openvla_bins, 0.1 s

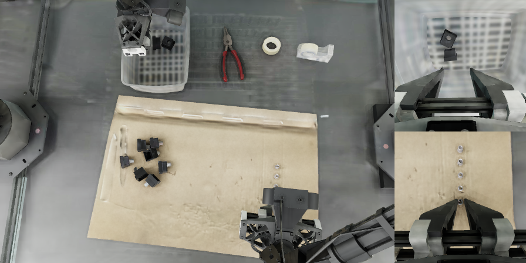R 168 167 742, 12 -31 94, 99 9 -10, 7. L -122 -217 810, 13 26 96, -2 97 -26, 43. Camera 788, -4 -24 -97

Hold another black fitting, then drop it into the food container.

128 128 128 128 128 128 0 126 130 116 127 127 125 173
